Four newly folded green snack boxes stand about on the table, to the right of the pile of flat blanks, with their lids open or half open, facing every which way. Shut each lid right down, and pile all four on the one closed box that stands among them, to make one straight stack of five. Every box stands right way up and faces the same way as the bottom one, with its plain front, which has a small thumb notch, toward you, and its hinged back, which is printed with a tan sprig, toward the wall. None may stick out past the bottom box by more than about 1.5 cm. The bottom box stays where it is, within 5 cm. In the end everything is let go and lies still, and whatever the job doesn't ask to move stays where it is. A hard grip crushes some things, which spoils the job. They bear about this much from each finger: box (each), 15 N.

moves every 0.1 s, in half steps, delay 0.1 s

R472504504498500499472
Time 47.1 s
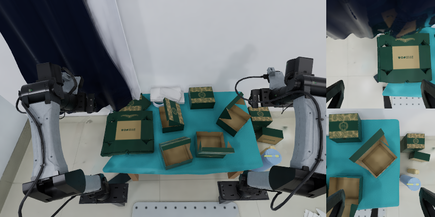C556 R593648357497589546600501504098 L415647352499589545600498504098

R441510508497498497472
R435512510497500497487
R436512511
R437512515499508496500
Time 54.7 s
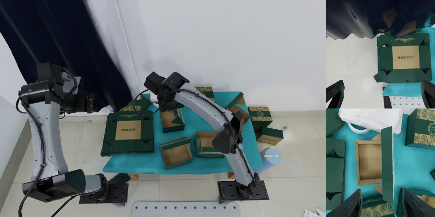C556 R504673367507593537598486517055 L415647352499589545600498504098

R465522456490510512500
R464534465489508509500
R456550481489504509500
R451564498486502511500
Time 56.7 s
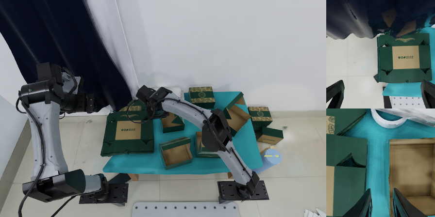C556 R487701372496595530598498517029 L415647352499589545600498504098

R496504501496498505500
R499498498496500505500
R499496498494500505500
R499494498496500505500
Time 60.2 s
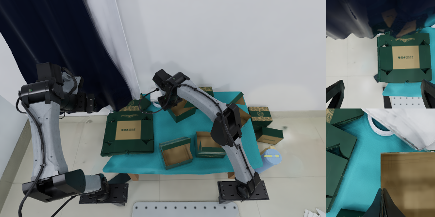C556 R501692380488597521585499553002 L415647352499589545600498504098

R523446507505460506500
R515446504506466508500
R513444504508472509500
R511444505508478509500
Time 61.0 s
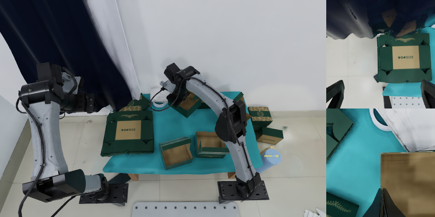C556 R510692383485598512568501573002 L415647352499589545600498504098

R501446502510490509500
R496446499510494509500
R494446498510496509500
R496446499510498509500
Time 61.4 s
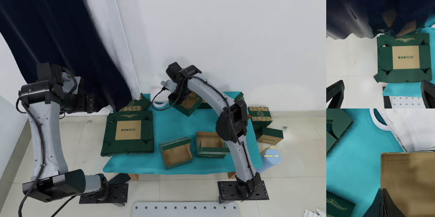C556 R511692384485598512565501576002 L415647352499589545600498504098

R496446499510498509500
R496450499510498509500
R496464501507498506500
R498484501
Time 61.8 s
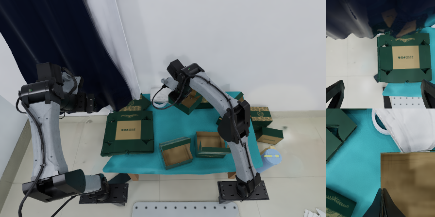C556 R510686384481597515565501576002 L415647352499589545600498504098

hold
R501510498
R501510498
R501510498
R501510498
R500510500
R500510500
R500510500
R500510500
R500510500
R526506505500484500500
R550500513500468500500
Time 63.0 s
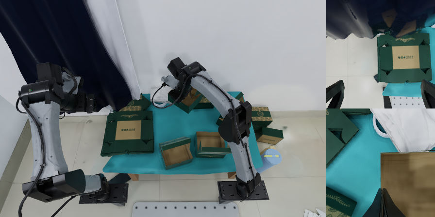C556 R510684384480597516564501577002 L415647352499589545600498504098

R572494517501456502500
R578476519507448506500
R574474509507442506500
R569468506508438507500
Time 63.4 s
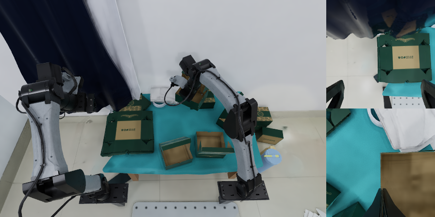C556 R521687387478597511553502585002 L415647352499589545600498504098

R569472507510436507500
R569474512512436508500
R569482522514438508500
R563490529514440508500
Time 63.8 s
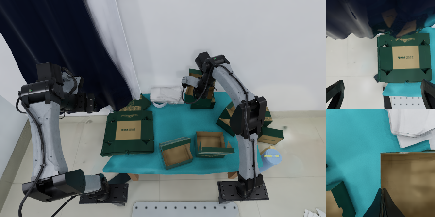C556 R536686389475597502525504597002 L415647352499589545600498504098

R538500526512452508500
R524526526507462504500
R514538525503470503500
R510538524501476504500
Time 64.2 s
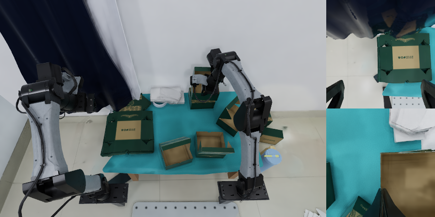C556 R544686393472596502503499600002 L415647352499589545600498504098

R511528520501482504500
R504524516501490504500
R498520514501494502500
R495522511
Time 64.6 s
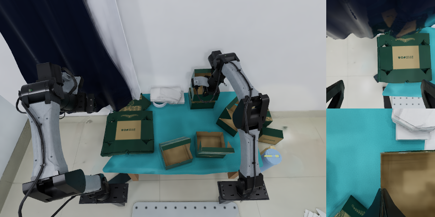C556 R547690395472596499496500600002 L415647352499589545600498504098

R495526511
R495530509
R496534505
R497538503493498502500
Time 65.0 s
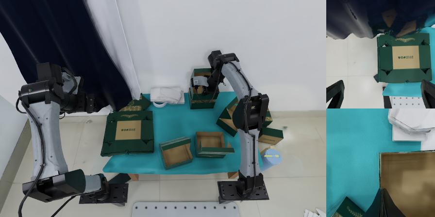C556 R546691397471596501495497600002 L415647352499589545600498504098

R498534501493498502500
R498528499493498502500
R498522499
R498520499
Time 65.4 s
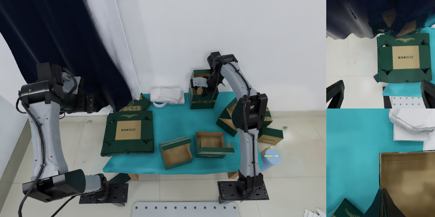C556 R546693398471596500494498600002 L415647352499589545600498504098

R498520499
R498518499
R500516500
R500510500
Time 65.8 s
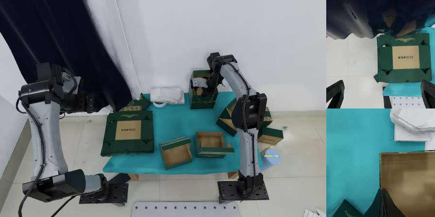C556 R546695398471596499494500600002 L415647352499589545600498504098

R500504500
hold
hold
R500506500
R500512500500502500500
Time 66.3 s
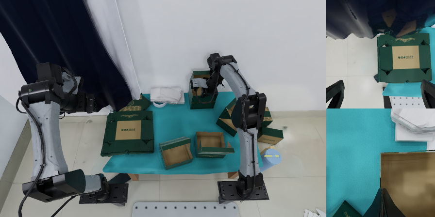C556 R546696398470595498494500600002 L415647352499589545600498504098

R501494498502502501528
R501468498508502500528
R507440498525500501513
R512416495539500501500
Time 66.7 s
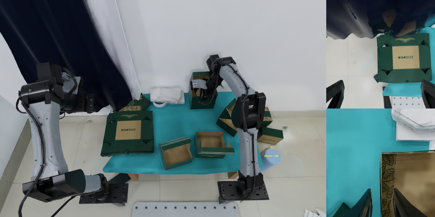C556 R546698398470595497494501600029 L415647352499589545600498504098

R518380487541500495500
R523360484538502490500
R520354495537506481500
R517356499535508473500
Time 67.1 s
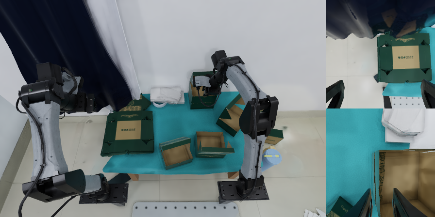C556 R547687397469594514494484598029 L415647352499589545600498504098

R515356521544512471477
R507354533552514471477
R509376540553516474491
R513390548552520478500
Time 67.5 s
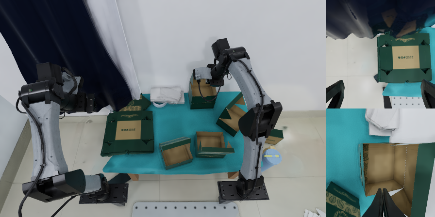C556 R548668401482593533492465594003 L415647352499589545600498504098

R513418562550520479500
R512434574549520483500
R510452553535516487500
R508486544520512489500
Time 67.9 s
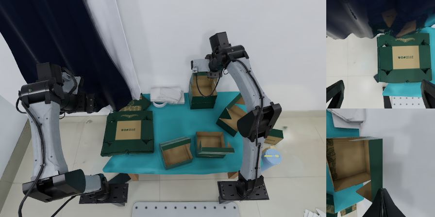C556 R548659412490584554494446584002 L415647352499589545600498504098

R504508545510510493500
R498518549506506493500
R500510542506506495500
R501498532507506496500
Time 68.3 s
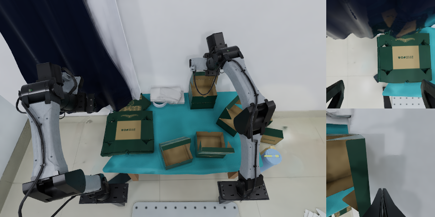C556 R548663420494581558494442581002 L415647352499589545600498504098

R503490524509504496500
R503490520509504496500
R503490518507504496500
R504496516505504497500
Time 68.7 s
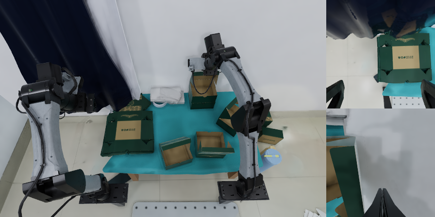C556 R547666423494581559494441581002 L415647352499589545600498504098

R506496516505504497500
R506494514505504497500
R508488517507504498500
R508482515507504496500
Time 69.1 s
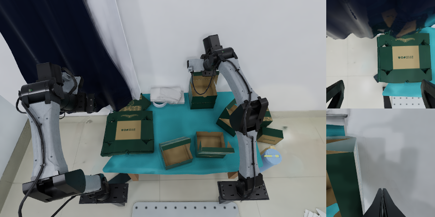C556 R547669425494582557494442582002 L415647352499589545600498504098

R509478511507506496500
R508476509507506498500
R509478505507504498500
R507480504507504498500
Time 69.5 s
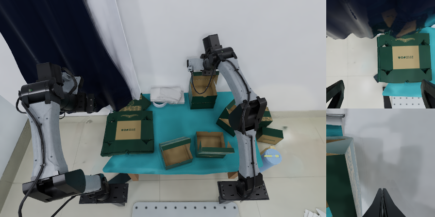C556 R547669426494581558494442581002 L415647352499589545600498504098

R510482503505504497500
R508482502505504497500
R506482502505504497500
R504488499
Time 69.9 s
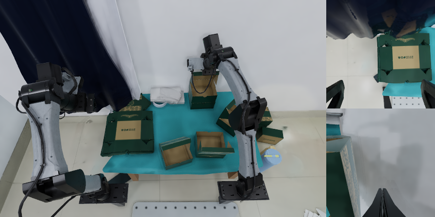C556 R547668426495580559494441580002 L415647352499589545600498504098

R502492499
R501494498
R498494499
hold
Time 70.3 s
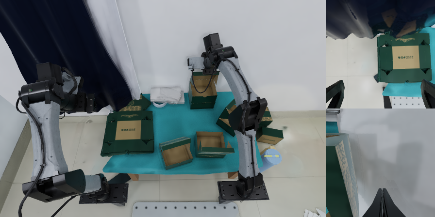C556 R548667426497580560494440580002 L415647352499589545600498504098

hold
hold
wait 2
R498514477487500500500
R501526454477502500500
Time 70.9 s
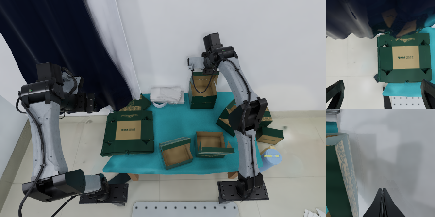C556 R548667426497581559494441580002 L415647352499589545600498504098

R500538442468502501500
R498542435466502501500
R494528455476500503500
R490538455476500505500
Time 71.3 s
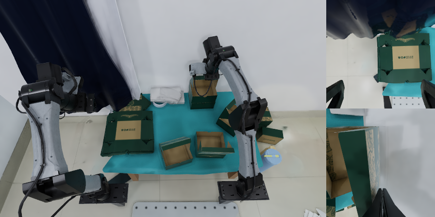C556 R551672417501589545494455589002 L415647352499589545600498504098

R488554447467498505500
R490554449470498504500
R487564459472498504500
R487582459470498504500
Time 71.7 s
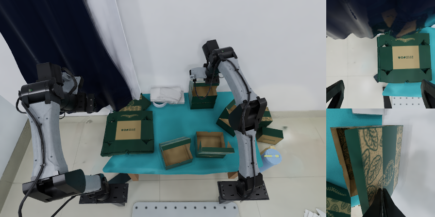C556 R551678410502595532495468595002 L415647352499589545600498504098

R488574463474498505500
R486570475480498505500
R486566485486498506500
R487552488488498505500
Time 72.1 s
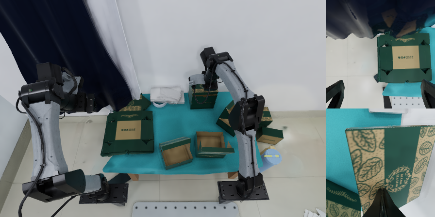C556 R551689406502598521495479598002 L415647352499589545600498504098

R489534486491498504500
R490494485494498505500
R492464479494498505500
R490430476501498504500
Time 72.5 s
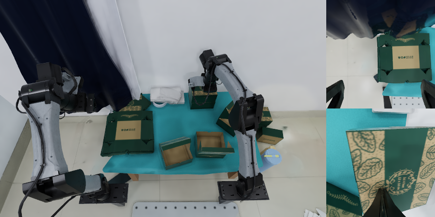C556 R552691404502598518495482598002 L415647352499589545600498504098

R486410485510498507500
R485444487507498506500
R486470492505498506500
R487486494
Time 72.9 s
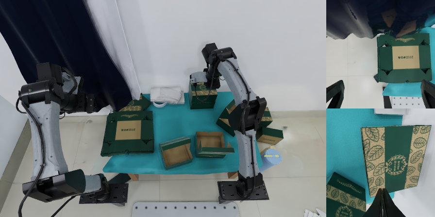C556 R552680402502598520495480598002 L415647352499589545600498504098

R488488492
R488488492
R488490492
R490490493
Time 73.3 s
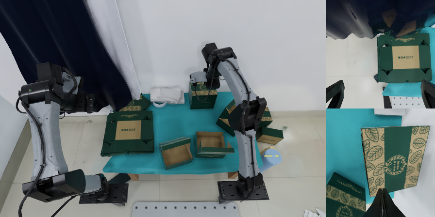C556 R551680402501598520495480598002 L415647352499589545600498504098

R492490493
R495490494
R499492496
hold
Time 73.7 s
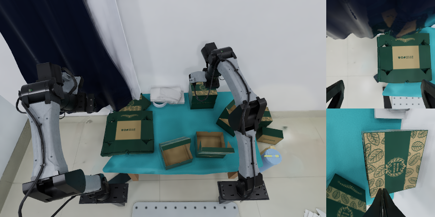C556 R550679401500598521495479598002 L415647352499589545600498504098

hold
R500508500
R500506500
R499504502
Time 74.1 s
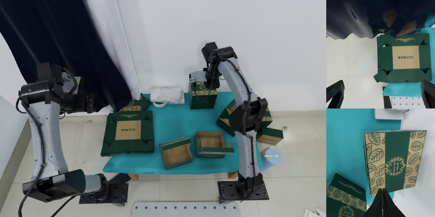C556 R550678401499598521495479598002 L415647352499589545600498504098

R499504502
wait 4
R484498477498498499540
R468490451498496499540
R464484444498496499536
R463468439502496499518
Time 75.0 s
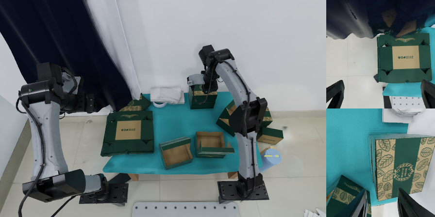C556 R547680396500598518492482598046 L415647352499589545600498504098

R468466437504498499508
R466472430502498499500
R480480455
R482482455502500499500
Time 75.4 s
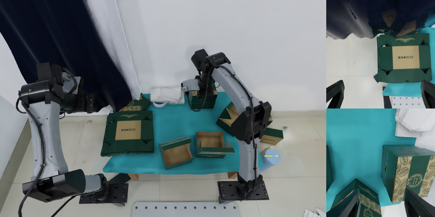C556 R539675385498599517488483598059 L415647352499589545600498504098

R480486446
R470484433501498496500
R478482454
R482482453
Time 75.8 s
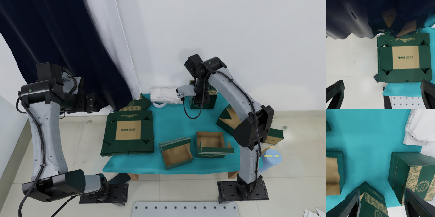C556 R533674376498599516485484598059 L415647352499589545600498504098

R483486443501500496500
R475486430
R483486449
R487488450502502499500
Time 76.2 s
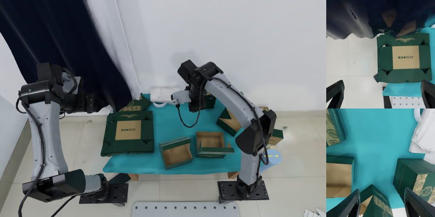C556 R527671366497599516483484597059 L415647352499589545600498504098

R485492444501500498500
R475490428
R483490449
R487492450503502497500
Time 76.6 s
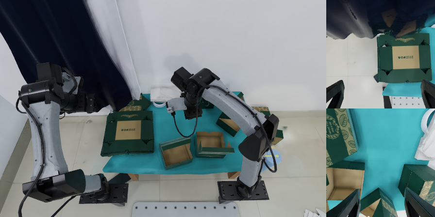C556 R522670356496599516480484597059 L415647352499589545600498504098

R485496444501500496500
R477496429
R487494450
R488498455502502499500
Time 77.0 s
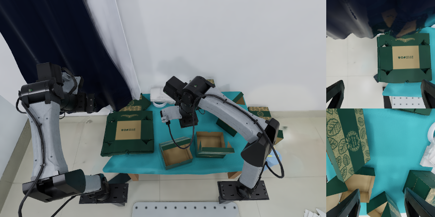C556 R517669347496599515477485596059 L415647352499589545600498504098

R486502448503500497500
R474506432503498497500
R473514434502496499500
R480520448
